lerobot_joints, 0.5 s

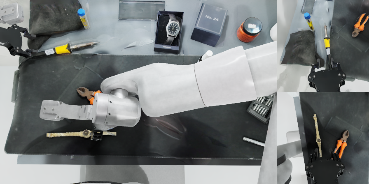R joints 97 11 -111 -112 108 48 -19, 246 102 69, 1 32 -95, 100 -7 -1, 45. L joints -52 50 50 -59 -12 6 -80, 493 303 58, 11 -56 -82, -98 -19 0, 43. Camera 145 -24 858, 24 0 -97, -1 -100 -1
{"right_j1.pos": 96.7, "right_j2.pos": 11.2, "right_j3.pos": -111.5, "right_j4.pos": -112.0, "right_j5.pos": 108.3, "right_j6.pos": 47.7, "right_j7.pos": -19.0, "right_grip.pos": 63, "left_j1.pos": -52.0, "left_j2.pos": 49.9, "left_j3.pos": 49.8, "left_j4.pos": -58.7, "left_j5.pos": -12.2, "left_j6.pos": 6.4, "left_j7.pos": -79.6, "left_grip.pos": 61}

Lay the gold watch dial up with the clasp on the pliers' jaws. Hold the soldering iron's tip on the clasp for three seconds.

{"right_j1.pos": 96.5, "right_j2.pos": 11.6, "right_j3.pos": -111.8, "right_j4.pos": -114.8, "right_j5.pos": 104.8, "right_j6.pos": 46.5, "right_j7.pos": -17.3, "right_grip.pos": 62, "left_j1.pos": -52.0, "left_j2.pos": 49.9, "left_j3.pos": 49.8, "left_j4.pos": -58.7, "left_j5.pos": -12.2, "left_j6.pos": 6.4, "left_j7.pos": -79.6, "left_grip.pos": 60}
